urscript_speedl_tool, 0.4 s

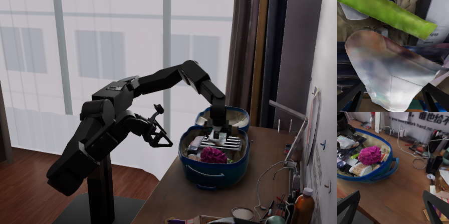R -7 558 1231, 82 54 20, 24 -1 -97, 99. L 238 705 1565, 5 96 27, -98 -1 19, 86. Base. Camera 827, 0 34 94, 100 0 0

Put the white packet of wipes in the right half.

speedl(in_tool([0.000, 0.000, 0.000, 0.00, 0.00, 0.00]), a=5) # right
rq_move(3) # right
speedl(in_tool([-0.001, -0.002, -0.002, 0.01, 0.00, 0.00]), a=5) # left
rq_move(0) # left
set_base([0.000, 0.000, 0.000])
